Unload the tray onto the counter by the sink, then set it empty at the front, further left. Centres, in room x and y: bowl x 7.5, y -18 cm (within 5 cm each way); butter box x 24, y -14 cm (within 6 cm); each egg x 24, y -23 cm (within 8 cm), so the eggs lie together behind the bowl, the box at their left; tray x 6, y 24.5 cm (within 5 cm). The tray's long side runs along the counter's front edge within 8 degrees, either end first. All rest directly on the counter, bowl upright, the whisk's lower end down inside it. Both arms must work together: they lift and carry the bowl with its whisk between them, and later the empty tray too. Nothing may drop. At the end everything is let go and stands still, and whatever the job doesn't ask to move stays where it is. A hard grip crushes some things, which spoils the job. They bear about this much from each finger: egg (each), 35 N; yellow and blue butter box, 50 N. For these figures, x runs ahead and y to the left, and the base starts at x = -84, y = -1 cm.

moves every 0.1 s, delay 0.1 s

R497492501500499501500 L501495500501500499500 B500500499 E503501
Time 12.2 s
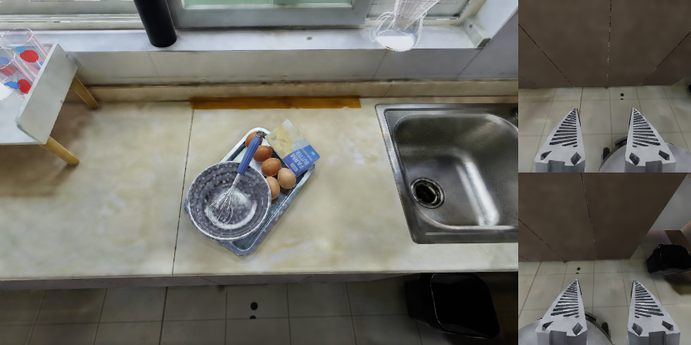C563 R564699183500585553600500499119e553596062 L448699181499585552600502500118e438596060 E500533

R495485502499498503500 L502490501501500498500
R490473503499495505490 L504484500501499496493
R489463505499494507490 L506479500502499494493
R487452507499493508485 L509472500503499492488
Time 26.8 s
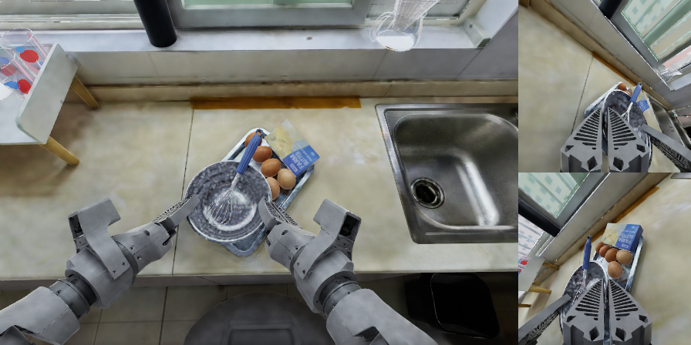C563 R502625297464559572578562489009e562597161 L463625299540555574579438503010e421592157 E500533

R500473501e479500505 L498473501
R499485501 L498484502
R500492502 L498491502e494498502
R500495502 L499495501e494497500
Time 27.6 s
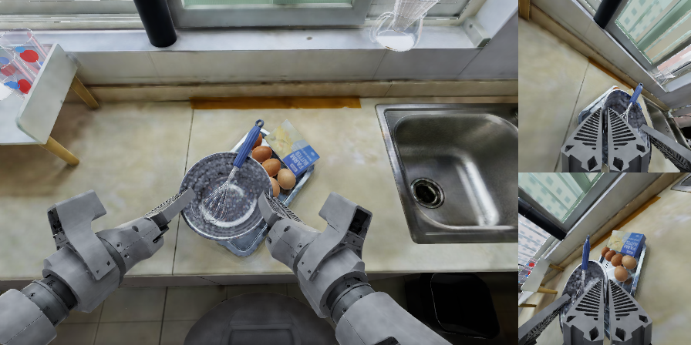C563 R502617296464559572578562489009e556597163 L463617298539554574579439503009e417591158 E500533

R501497501 L500498501
R501497501 L500498501
R501497501 L500498500
R501498501 L500498500
R501499501
R501499501
R501498501
R501498501
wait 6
R508499499500502501500 L507499501500502500500
R515499497500504501500 L514499501500503500500
R526500493500507500500 L526499502500506500500e485494514
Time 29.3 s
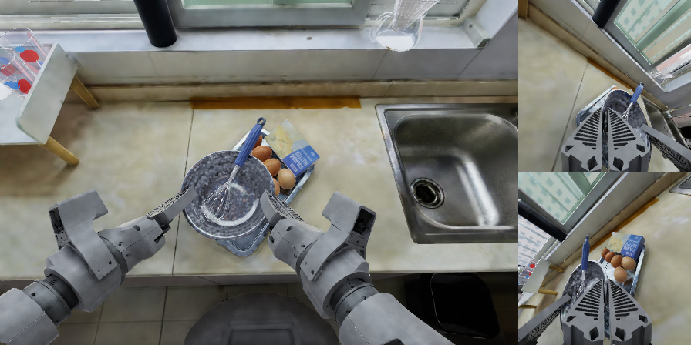C563 R504616296464558573577562488009e556597162 L465616299540554574579438502009e416591159 E500533

R534501490500509500500e490495475 L534500502500509500500e481493519
R544501486500512500500e486492466 L545500502500512500500
R550502483500514500500 L553500503500514501500
R553503481500515501500 L558500504500515501500e493495542
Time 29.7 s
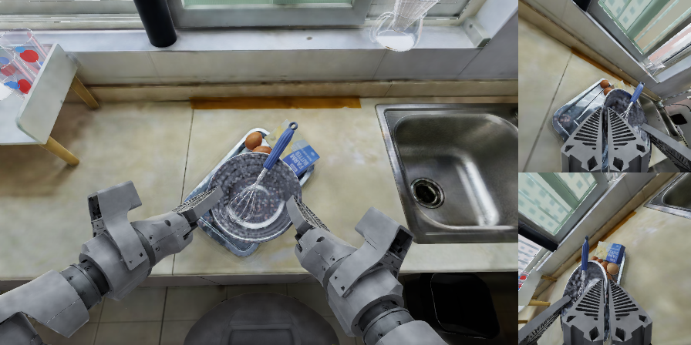C563 R519616293475558577576562478008e554594152 L480617300550554568578438492009e412589167 E500533

R554504481500515501500e484485463 L560500505501516501500e492492546
R552503481500515501500e477483467 L559500505501516500500
R550503481499516501500 L559499505501515500500
R549503482500515501500 L559499505501515500500
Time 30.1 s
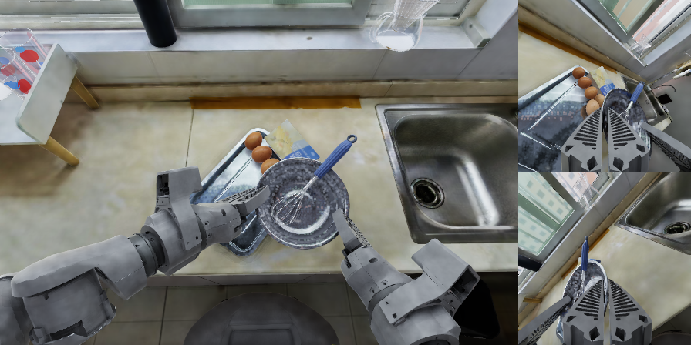C563 R541618286492558581570562463008e550589138 L505619301563554556575438476009e412587184 E500533

R549503483500515501500 L561498505501515500500e509486553
R547504483500515501500e481485482 L560499505501516500500e509482555
R544504485501515501500e479486486 L558499506501516500500
R536511487501513501500 L549506506501513500500
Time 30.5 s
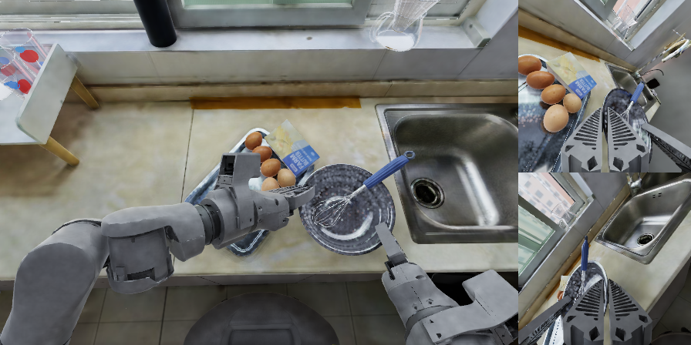C563 R561619280509558581560561449008e545584130 L529621302573554541568438461009e416583203 E500533

R528518490500511501500 L540512505501511500500
R516524493500507501500 L524519504500507500500
R507527497500504501500 L513521504500504500500
R502523498e509499494 L505519502
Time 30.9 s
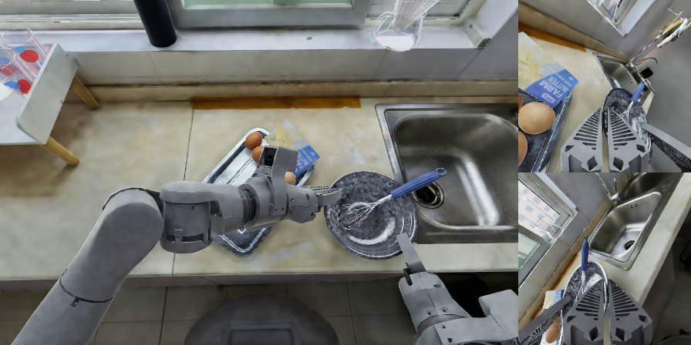C563 R572627277519558579553562442008e541580127 L543628303578555531563439452009e421578215 E500533

R499517499e512500494 L502513502
R498509499 L500505502
R497505498 L499504500
R496504498 L498504500
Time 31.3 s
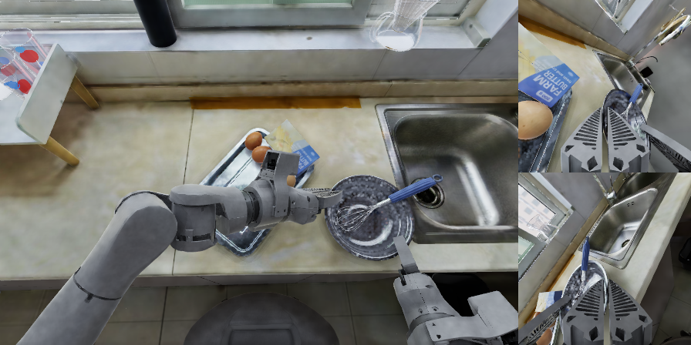C563 R573631278520558579552562441008e543580126 L544631304579553531561438451009e422578216 E500533

R496504498 L498504500
R496504498 L498504500
R496504498 L498504500
R496504498 L498504500
R496504498 L498504500
R496504498 L498504500
R496504498 L498504500
R496503499 L498504500
R497503499 L498504500
R497504498 L498504500
R496504499500500500522 L498504500500500501521
R496504499500500500522 L498504500500500501521
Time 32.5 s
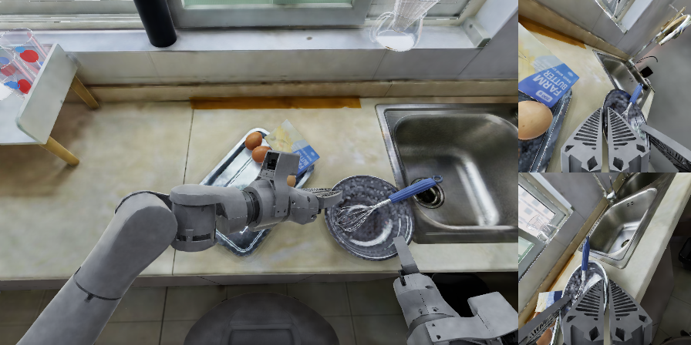C563 R573632277520558579552562441012e543580125 L544631304578554531562438451012e422578216 E500533

R497501500500500500515 L500502499500501500515
R498498501 L501499498
R498498501 L501497500
R498499501 L501497500
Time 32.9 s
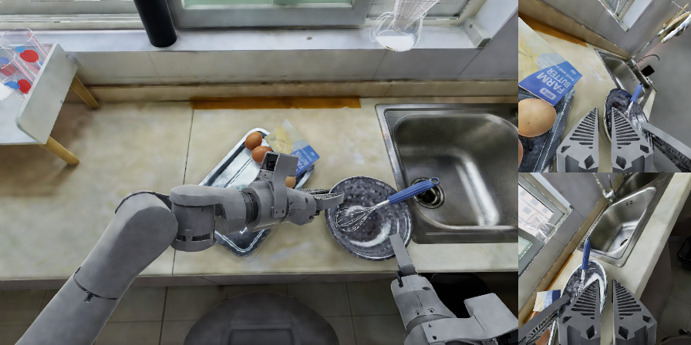C563 R572633277520558579552562441029e543580125 L543633304578555531562439451029e421578217 E500533

L501497500
R498492494 L497493498
R496486487 L492490497
R493478480499499499500 L484486492
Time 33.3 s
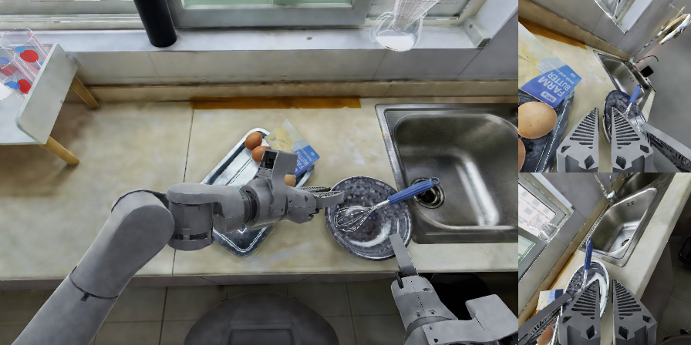C563 R571630276520558579552562441029e543579124 L542630304578554531562439450029e420577216 E500533

R490471477499498499500 L478483488
R481473500499489492500 L472481487501500502500
R474479522499481486500 L468483486502499503500
R467480542500477483500 L462484485504499505500
